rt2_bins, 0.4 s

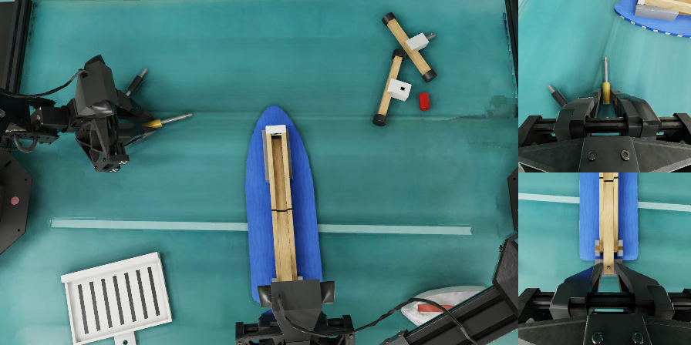R -153 -30 33, 54 4 -84, 7 -100 0, 15. L 138 198 15, 21 -71 -67, -96 -28 0, 12. Camera -164 5 799, 27 1 -96, 0 -100 -1

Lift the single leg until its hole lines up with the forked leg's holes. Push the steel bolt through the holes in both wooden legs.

0 128 128 128 128 128 128 255 126 129 143 127 132 128 255
